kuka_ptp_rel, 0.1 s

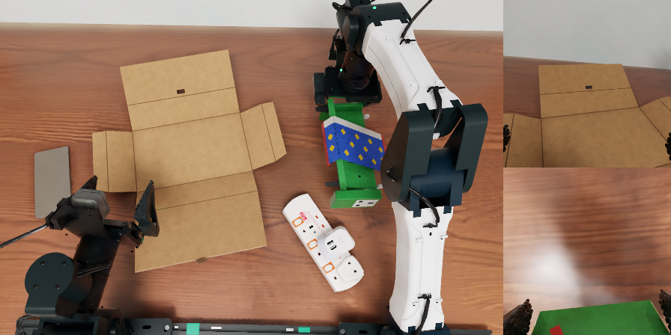R joints 9 138 127 -76 -1 10, 478 -181 88, 4 0 -100, 2 -100 0, 86. L joints -1 1 2 -8 8 -6, 239 229 190, 99 -13 -11, -12 -99 9, 103. Camera 43 1 750, 39 1 -92, 2 -100 -1

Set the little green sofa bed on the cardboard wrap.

R: PTP_REL {A1 0.29, A2 0.14, A3 0.47, A4 -0.68, A5 0.14, A6 3.88}
R: GRIP(45.1)
